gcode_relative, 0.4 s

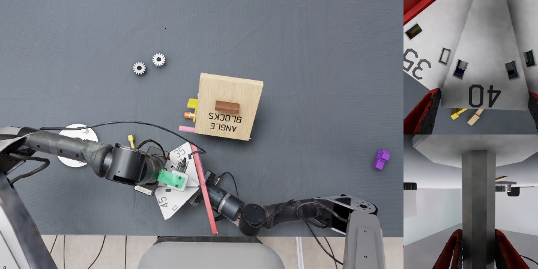R 266 68 79, 50 80 -33, -85 53 0, 24. L 279 118 186, -6 -14 -99, -93 37 0, 76. Camera 279 0 995, 11 1 -99, -2 -100 -1

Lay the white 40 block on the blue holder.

T1 G91 G1 X0.0 Y0.0 Z0.0 A0.0 B0.0 C0.0 S0.0
T2 G91 G1 X-2.3 Y0.0 Z-2.3 A0.6 B0.5 C-0.7 S34.7
